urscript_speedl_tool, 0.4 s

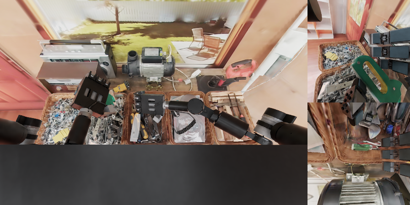R 1 808 391, 34 75 57, 74 16 -65, 78, tips -111 -54 138, -132 -140 137, -108 -161 137, -84 -180 129. L -269 595 293, -61 79 -7, -44 -26 86, 34, tips -113 62 134, -118 124 129, -80 125 128, -54 140 121. Base. Head 0 63. Camera 864, 1 89 45, 100 -1 0

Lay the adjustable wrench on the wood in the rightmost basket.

speedl(in_tool([0.004, 0.002, 0.004, 0.00, 0.03, -0.01]), a=5) # right
rq_move(83) # right
set_thumb([0.000, 0.000, 0.000]) # right
set_index([0.000, 0.000, 0.000]) # right
set_middle([0.000, 0.000, 0.000]) # right
set_ring([0.002, 0.002, 0.000]) # right
speedl(in_tool([0.000, 0.000, 0.000, 0.00, 0.00, 0.00]), a=5) # left
rq_move(183) # left
set_thumb([0.000, 0.000, 0.000]) # left
set_index([0.000, 0.000, 0.000]) # left
set_middle([0.000, 0.000, 0.000]) # left
set_ring([0.000, 0.000, 0.000]) # left
set_base([0.000, 0.000, 0.000])
set_head([0.00, 0.00])
